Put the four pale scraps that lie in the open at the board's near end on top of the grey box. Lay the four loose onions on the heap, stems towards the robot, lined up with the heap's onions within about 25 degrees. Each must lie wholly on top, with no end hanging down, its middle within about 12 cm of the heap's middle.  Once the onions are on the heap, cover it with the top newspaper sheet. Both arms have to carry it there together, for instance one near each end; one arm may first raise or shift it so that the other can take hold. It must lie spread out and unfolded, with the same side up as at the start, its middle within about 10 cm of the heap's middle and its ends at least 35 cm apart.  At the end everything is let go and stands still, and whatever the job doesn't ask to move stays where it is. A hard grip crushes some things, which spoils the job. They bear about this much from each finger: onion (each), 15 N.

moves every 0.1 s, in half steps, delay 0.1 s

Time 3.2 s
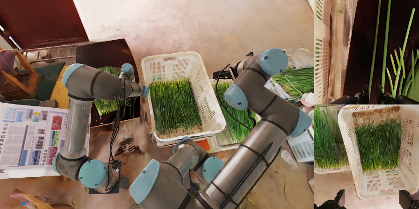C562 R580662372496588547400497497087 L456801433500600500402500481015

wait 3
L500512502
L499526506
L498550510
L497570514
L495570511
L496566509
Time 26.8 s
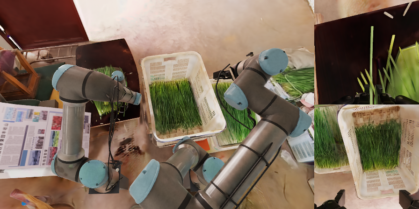C562 R580662372496588547400497497087 L441803419500600500400500502013

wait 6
L499512498
L498524500
L498542500
L498558500
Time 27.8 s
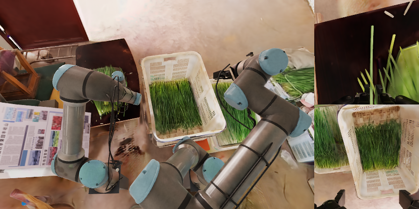C562 R580662372496588547400497497087 L441804419500600500400500502013

L498556500
L498552500
L498538500
L498526500
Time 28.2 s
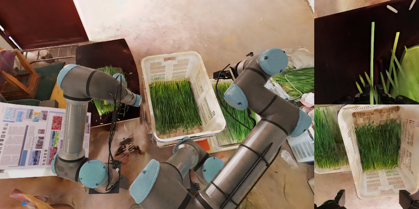C562 R580662372496588547400497497087 L441811419500600500400500502013

L498514500500498500493
L498508500500498500493
L498504500500498500493
hold
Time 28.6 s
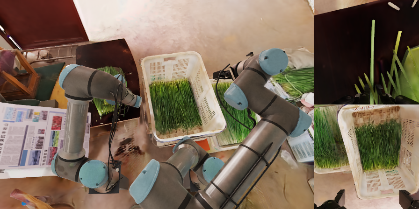C562 R580662372496588547400497497087 L441812419500600500400500502010

hold
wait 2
L506494500
L511486499
L539486500
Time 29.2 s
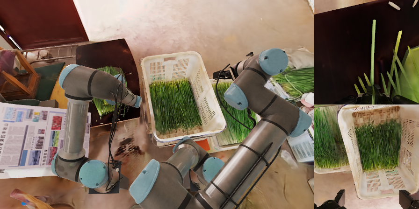C562 R580662372496588547400497497087 L441813419500600500400500501006

L568486499
L593488501
L607492500
L595498501
